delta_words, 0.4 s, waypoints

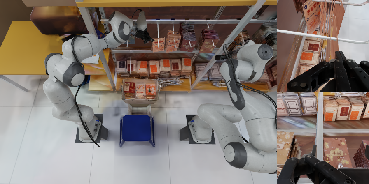R 541 836 590, 0 86 51, -100 -1 2, 87. L 82 865 779, 73 67 7, 12 -2 -99, 3. Camera 1705, -2 92 39, 100 2 0

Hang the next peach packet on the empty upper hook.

R open 1 L left 1 down 3 near 1 tipaway 1 cw 1 tipleft 2 close 3
